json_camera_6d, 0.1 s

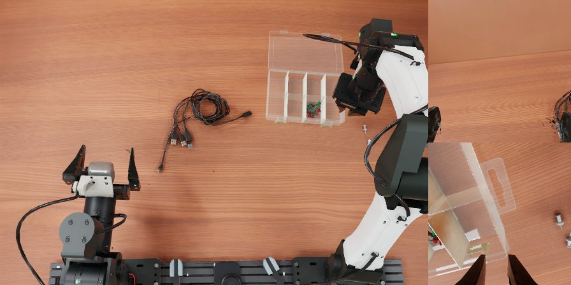R 319 -80 872, 0 36 93, 91 38 -15, 18. L -216 21 737, 2 -93 38, 99 6 11, 93. Camera 881, -1 -30 -96
{"right": {"position": [0.319, -0.080, 0.872], "rotation": [0.407, -0.854, 0.325, 0.914, 0.379, -0.147], "gripper": 0.018}, "left": {"position": [-0.216, 0.021, 0.737], "rotation": [0.123, -0.374, -0.919, 0.992, 0.065, 0.106], "gripper": 0.093}}

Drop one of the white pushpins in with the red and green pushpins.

{"right": {"position": [0.359, -0.065, 0.859], "rotation": [0.237, -0.920, 0.312, 0.971, 0.221, -0.087], "gripper": 0.017}, "left": {"position": [-0.216, 0.021, 0.737], "rotation": [0.123, -0.373, -0.920, 0.992, 0.064, 0.106], "gripper": 0.093}}
